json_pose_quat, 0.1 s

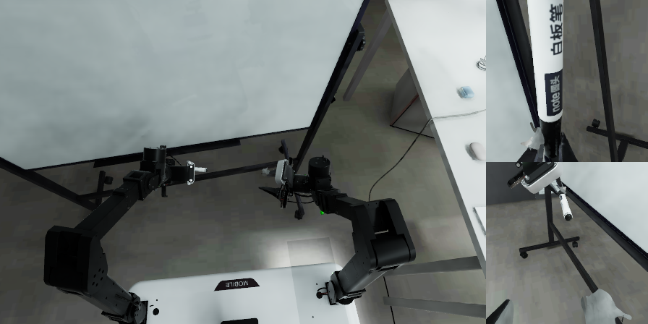R 345 -118 83, 28 93 -25, 96 -29 1, 43. L 444 206 41, 55 -4 -83, -82 13 -55, 13. Camera 41 -33 865, 44 -3 -90, -9 -100 -2
{"right": {"position": [0.345, -0.118, 0.083], "rotation": [0.362, -0.634, -0.473, -0.494], "gripper": 0.043}, "left": {"position": [0.444, 0.206, 0.041], "rotation": [0.203, -0.626, 0.725, -0.204], "gripper": 0.013}}

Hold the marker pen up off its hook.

{"right": {"position": [0.343, -0.126, 0.075], "rotation": [0.360, -0.647, -0.465, -0.486], "gripper": 0.044}, "left": {"position": [0.473, 0.268, 0.025], "rotation": [0.243, -0.640, 0.695, -0.220], "gripper": 0.000}}
